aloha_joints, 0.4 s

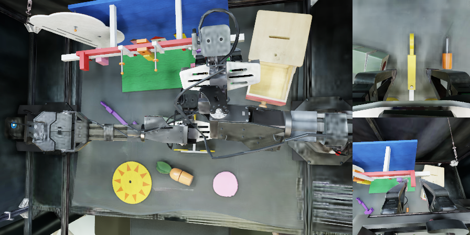R joints -3 -14 12 -49 87 85, 175 -173 320, 76 3 -65, 5 -100 0, 34. L joints -1 45 -30 3 74 -93, -6 -71 16, 6 1 -100, 1 -100 -1, 52. Camera 1 -209 875, 5 23 -97, 1 -97 -23
[-0.013, 0.788, -0.529, 0.055, 1.289, -1.622, 0.83, -0.051, -0.246, 0.203, -0.859, 1.524, 1.487, 0.55]

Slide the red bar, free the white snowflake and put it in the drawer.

[-0.018, 0.754, -0.583, 0.057, 1.353, -1.622, 0.84, 0.003, -0.245, 0.156, -0.864, 1.593, 1.494, 0.54]
